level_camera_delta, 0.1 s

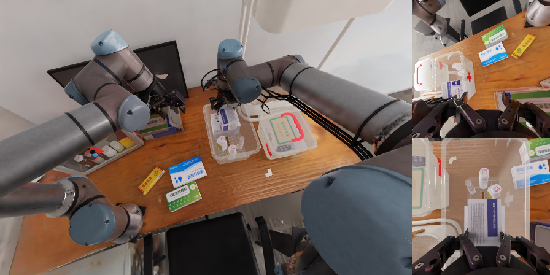R 53 614 446, 0 100 0, -99 0 -17, 68. L -157 519 368, 34 94 -5, -94 34 -3, 87. Camera 755, -5 89 45, 100 6 0

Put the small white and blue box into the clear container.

R500501499500500500466 L500500500500500500501
